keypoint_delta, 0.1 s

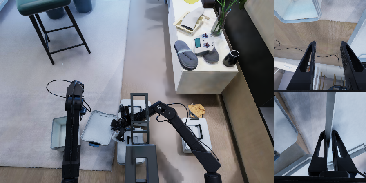R -181 1078 374, -63 77 0, -75 -61 27, 8. L -398 990 421, -17 91 -39, 98 15 -9, 33. Camera 1291, -1 85 53, 100 2 0

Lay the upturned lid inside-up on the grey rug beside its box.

R500500500494495502506504497 L512495499509502502500503503
